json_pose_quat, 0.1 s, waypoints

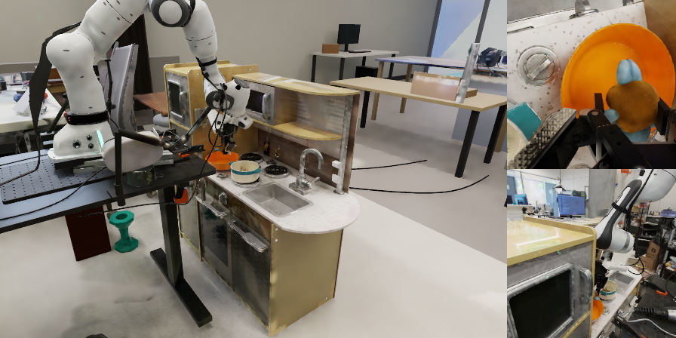R 535 27 183, -7 39 -92, 19 91 37, 46. Camera -154 -1280 718, 50 77 -40, 84 -55 0
{"arm": {"position": [0.535, 0.027, 0.183], "rotation": [0.056, -0.088, -0.975, -0.197], "gripper": 0.046}}

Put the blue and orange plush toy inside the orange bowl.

{"arm": {"position": [0.541, 0.043, 0.169], "rotation": [0.060, -0.117, -0.972, -0.196], "gripper": 0.006}}
